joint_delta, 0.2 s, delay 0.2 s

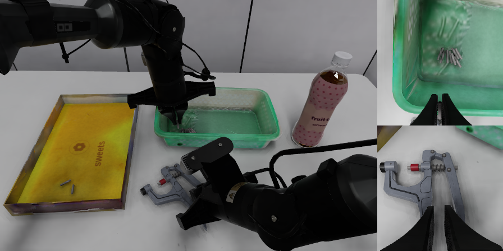R joints 55 108 -37 39 -22 -22, 268 -20 40, 57 40 -72, 57 -82 -1, 9. L joints -36 126 -106 4 60 -43, 417 25 92, 20 -11 -97, 10 -99 13, 3. Camera 15 2 445, 73 0 -68, 1 -100 1

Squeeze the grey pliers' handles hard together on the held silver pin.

R511505507540485483494 L518593396486455597497
